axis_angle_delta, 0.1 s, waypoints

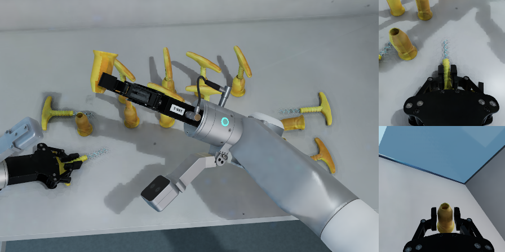R 530 100 356, 4 83 55, -61 -42 68, 27. L 592 215 13, 40 -79 -47, -89 -45 0, 10. Camera 149 1 870, 52 -1 -85, -1 -100 1

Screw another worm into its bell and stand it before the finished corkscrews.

right position: 0.0 -0.1 -0.1; rotation: -0.77 -0.02 0.64 0.2; gripper: 0.0
left position: 0.1 0.2 0.0; rotation: 0.67 -0.74 0.04 0.4; gripper: 0.0
